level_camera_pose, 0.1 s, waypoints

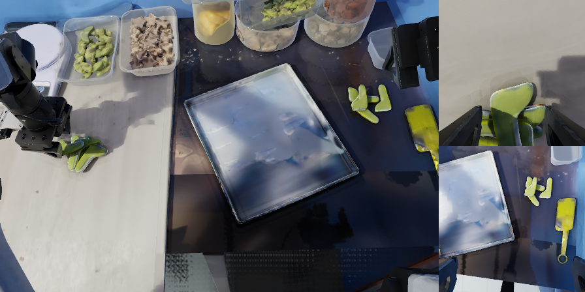R 243 386 315, -9 89 45, 99 3 14, 90. L -354 658 363, 1 100 -1, 10 1 100, 50. Camera 688, -4 88 46, 100 5 0
R561596329491589545599503514090 L411665341501600499510501600050

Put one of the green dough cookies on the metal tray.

L410669341500600499510501599050
